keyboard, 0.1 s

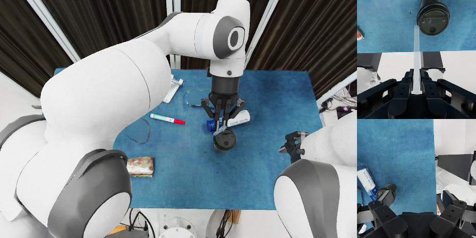R 266 548 95, 0 100 2, -11 2 -99, 85. L 128 613 241, -1 75 -66, 100 -2 -3, 10. Camera 860, 0 92 39, 100 0 0

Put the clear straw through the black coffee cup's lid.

L> d9 r1 s1 k2 q2 x10
